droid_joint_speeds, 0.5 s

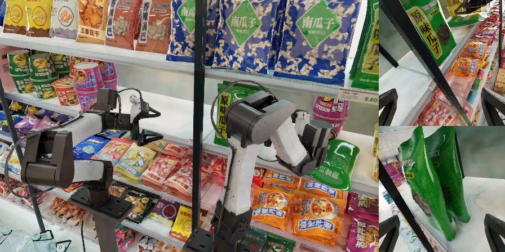R joints -32 94 38 51 -82 11, 362 -238 131, 64 77 -1, 73 -62 -28, 98. L joints 17 35 22 -17 63 49, 222 122 131, 64 -73 -22, -75 -54 -38, 97. Camera -536 -372 605, 79 39 -47, 44 -90 0

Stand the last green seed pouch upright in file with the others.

[-0.28, -0.32, -0.24, -0.25, 0.14, 0.37, 0.00, 0.00, 0.00, 0.00, 0.00, 0.00, 0.00, 0.00]
